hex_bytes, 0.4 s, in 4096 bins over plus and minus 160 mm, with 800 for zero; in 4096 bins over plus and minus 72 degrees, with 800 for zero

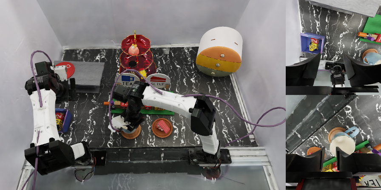R -68 810 311, -27 89 -37, -79 2 62, 32. L -369 736 416, -7 89 45, 99 0 15, 66. Camera 940, -2 86 51, 100 2 0

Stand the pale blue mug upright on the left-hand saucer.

69566865D6F8804A4EAA58008008008008008004CD
